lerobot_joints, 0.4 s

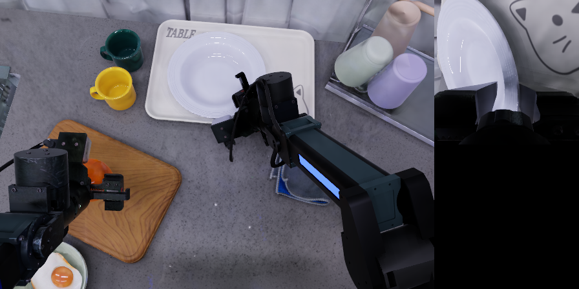R joints 13 152 104 4 -11 -100, 599 -66 31, 61 35 -71, -62 -35 -70, 23. L joints -4 105 54 -8 1 1, 410 218 127, 49 -4 -87, 9 100 1, 70. Camera 248 2 761, 33 -2 -94, -5 -100 0
{"right_j1.pos": 12.8, "right_j2.pos": 152.0, "right_j3.pos": 104.0, "right_j4.pos": 3.7, "right_j5.pos": -11.1, "right_j6.pos": -100.2, "right_grip.pos": 27, "left_j1.pos": -4.4, "left_j2.pos": 104.9, "left_j3.pos": 54.3, "left_j4.pos": -8.1, "left_j5.pos": 0.8, "left_j6.pos": 0.6, "left_grip.pos": 83}

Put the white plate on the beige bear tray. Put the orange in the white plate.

{"right_j1.pos": 12.7, "right_j2.pos": 150.7, "right_j3.pos": 101.6, "right_j4.pos": 4.8, "right_j5.pos": -11.0, "right_j6.pos": -100.4, "right_grip.pos": 42, "left_j1.pos": -5.5, "left_j2.pos": 106.4, "left_j3.pos": 55.5, "left_j4.pos": -7.0, "left_j5.pos": 0.6, "left_j6.pos": -0.1, "left_grip.pos": 35}
